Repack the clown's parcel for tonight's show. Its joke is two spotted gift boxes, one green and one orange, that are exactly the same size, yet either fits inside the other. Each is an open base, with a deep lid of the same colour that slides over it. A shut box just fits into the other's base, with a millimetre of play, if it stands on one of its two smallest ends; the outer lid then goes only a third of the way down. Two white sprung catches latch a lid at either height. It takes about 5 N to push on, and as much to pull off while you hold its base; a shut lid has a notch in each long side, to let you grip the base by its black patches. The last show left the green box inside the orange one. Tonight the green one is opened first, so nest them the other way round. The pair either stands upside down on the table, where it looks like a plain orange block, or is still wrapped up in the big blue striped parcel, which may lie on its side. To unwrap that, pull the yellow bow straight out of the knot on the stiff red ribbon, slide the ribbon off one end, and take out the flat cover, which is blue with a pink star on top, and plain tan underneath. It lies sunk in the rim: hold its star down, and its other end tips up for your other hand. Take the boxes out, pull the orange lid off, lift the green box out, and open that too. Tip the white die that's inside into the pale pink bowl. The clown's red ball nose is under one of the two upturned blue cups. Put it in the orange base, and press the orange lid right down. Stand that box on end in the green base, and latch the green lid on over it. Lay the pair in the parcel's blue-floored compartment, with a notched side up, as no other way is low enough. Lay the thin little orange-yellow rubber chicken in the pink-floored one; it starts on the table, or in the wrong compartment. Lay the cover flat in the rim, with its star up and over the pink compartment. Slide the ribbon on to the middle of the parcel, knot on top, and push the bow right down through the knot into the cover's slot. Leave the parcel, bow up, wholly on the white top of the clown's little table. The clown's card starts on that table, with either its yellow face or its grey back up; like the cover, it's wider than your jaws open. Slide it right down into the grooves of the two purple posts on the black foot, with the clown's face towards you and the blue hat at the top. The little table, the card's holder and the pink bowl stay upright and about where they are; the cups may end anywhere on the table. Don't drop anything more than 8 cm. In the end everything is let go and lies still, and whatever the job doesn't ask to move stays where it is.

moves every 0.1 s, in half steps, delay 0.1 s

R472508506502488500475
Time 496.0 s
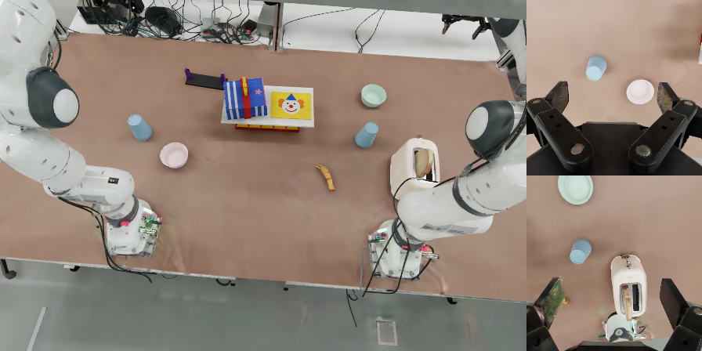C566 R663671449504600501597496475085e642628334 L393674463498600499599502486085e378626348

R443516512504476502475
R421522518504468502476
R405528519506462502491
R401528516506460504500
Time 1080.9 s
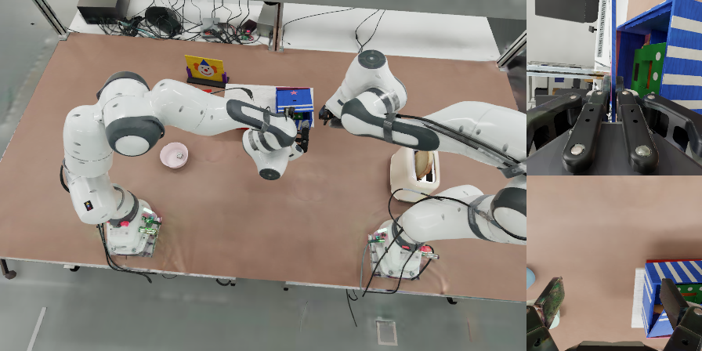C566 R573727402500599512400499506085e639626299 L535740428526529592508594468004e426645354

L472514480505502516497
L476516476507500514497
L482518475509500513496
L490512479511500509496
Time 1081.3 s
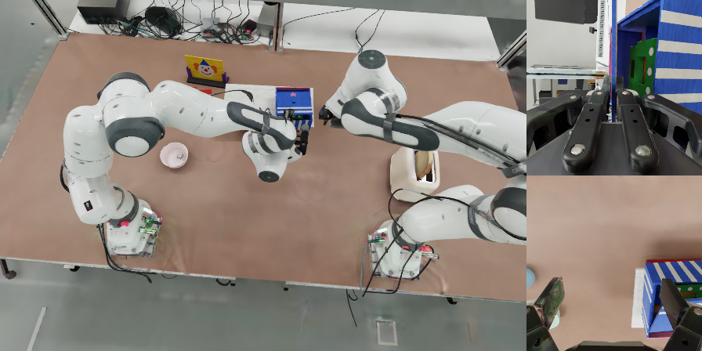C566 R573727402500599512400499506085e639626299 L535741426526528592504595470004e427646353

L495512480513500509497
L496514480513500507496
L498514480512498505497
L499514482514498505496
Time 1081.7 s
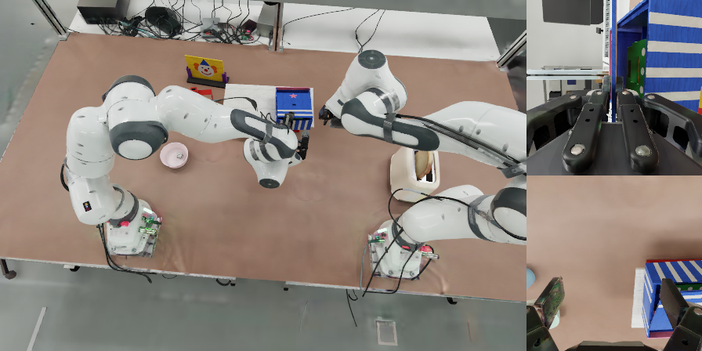C566 R573727402500599512400499506085e639626299 L535743424526523594502597475004e429647352

L499514482514498503496
L499516484514498501496
L501516486514498501496
L501516486514500501496
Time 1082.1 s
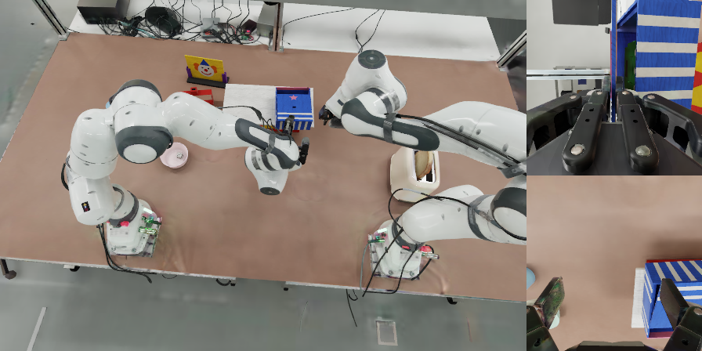C566 R573727402500599512400499506085e639626299 L535744421526517595500598482004e432650351

L503516486514500501497
L501512490510500499496
L501508492
L502504494
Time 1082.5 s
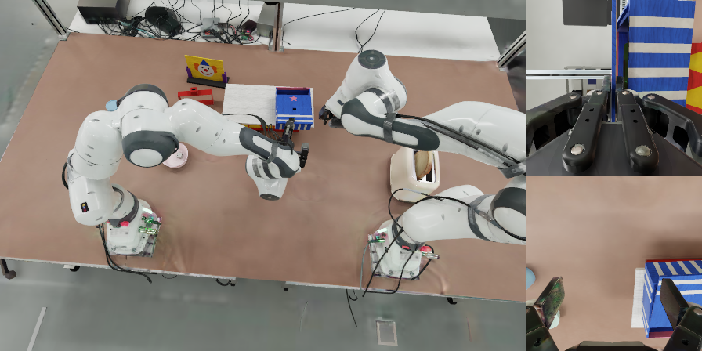C566 R573727402500599512400499506085e639626299 L535746420526511596500599488004e435652350

L502502494
L502500494
L502500494
L500500496
L500502496
hold
L500502496500498502540
L500502496500498502540
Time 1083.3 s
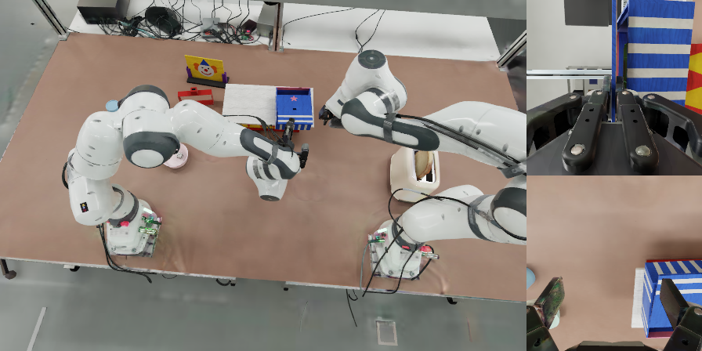C566 R573727402500599512400499506085e639626299 L536746420526511596501599489004e435653350

L500502496500498502540
L496502498500498502535
L492502503500498502523
L492502505500498502511
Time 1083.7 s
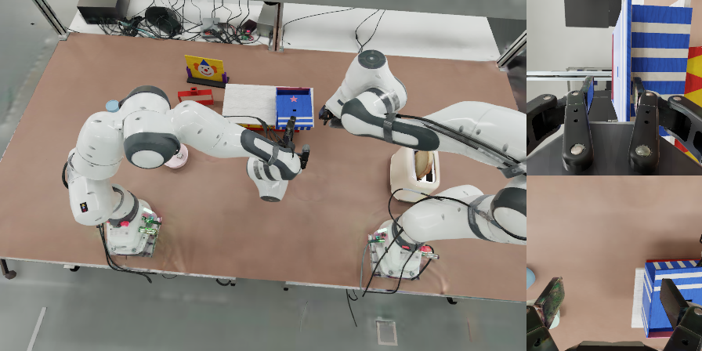C566 R573727402500599512400499506085e639626299 L537746419526510596501599489044e435653350

L492502505
L492502505
L492502505
L492502505
L492502505
L492502503
L492500503
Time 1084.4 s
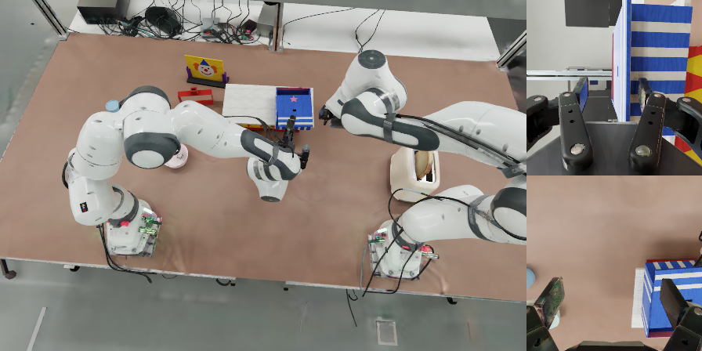C566 R573727402500599512400499506085e639626299 L536747419526510596501599489050e435653350

L494500502
L494500502
L494500502
L494500502
L494500502
L494500500
L496500500
L496500498
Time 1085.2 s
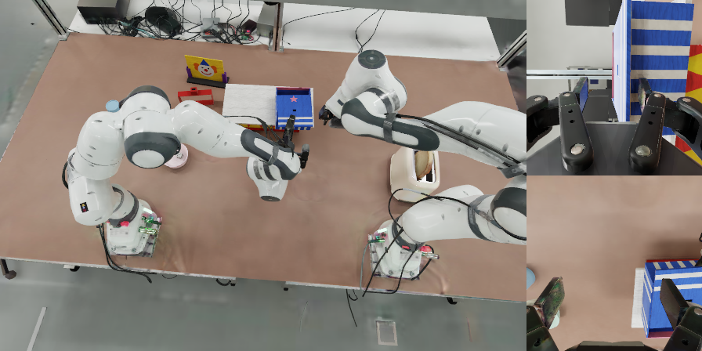C566 R573727402500599512400499506085e639626299 L536747419526510596501599489050e435653350

L496500498
L498500496
L498500496
L498500496
L498500496
L498500496
L496500498
L496500498
L496500500
L496500500
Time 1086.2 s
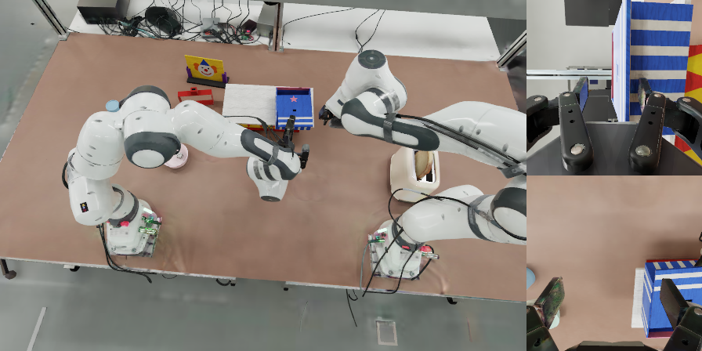C566 R573727402500599512400499506085e639626299 L536747419526510596501599489050e435653350

L496500500
L496500500
L496500500
L496500498
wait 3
L490496473
L484494445
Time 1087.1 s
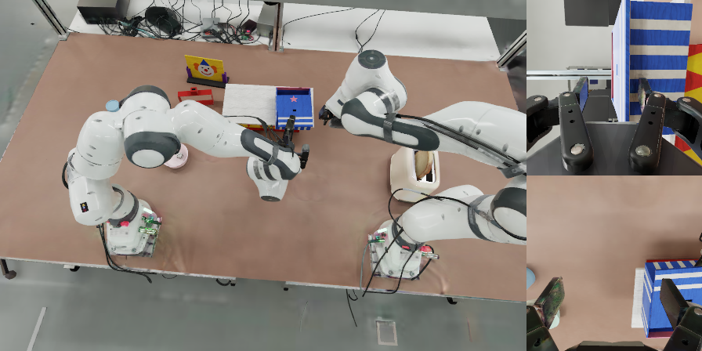C566 R573727402500599512400499506085e639626299 L536747419526510596500599489050e435653350

L465488436488500501500
L447478440478500500500
L428466475464502501500
L417456510454504501500
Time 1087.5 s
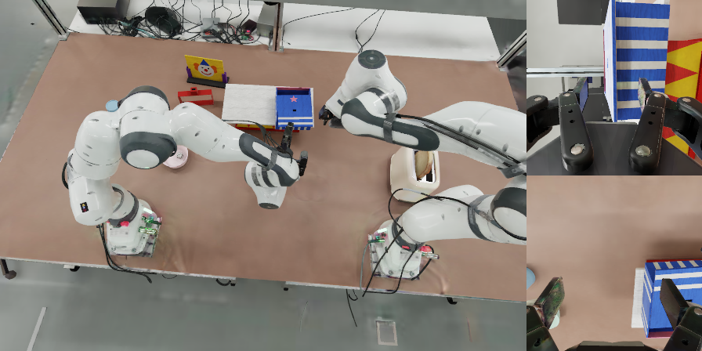C566 R573727402500599512400499506085e639626299 L533749411525516595500599483050e433650349

L405454537448506502500
L399452550446504500500
R488498501502516500500 L397458546446504500500
R476498502504530500500 L399464540446504500500
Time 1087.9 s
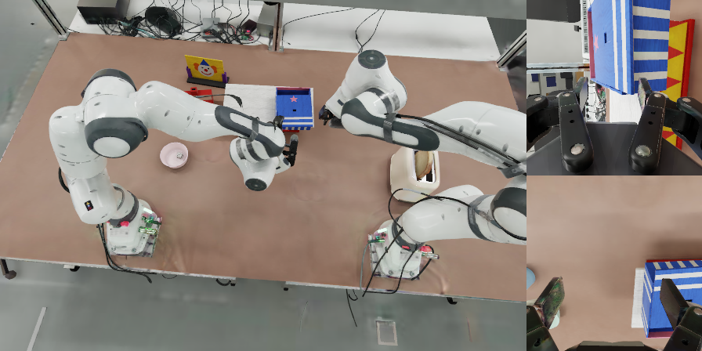C566 R573727402500599512400499507085e639626299 L523745417526540588498591459050e418639350

R464496503506542498500 L403468537448504500500
R460494507508544497500 L403472537450502500500
R471494514508534495500 L424476526462502499500
R471498520508532495500 L428480528466500497500
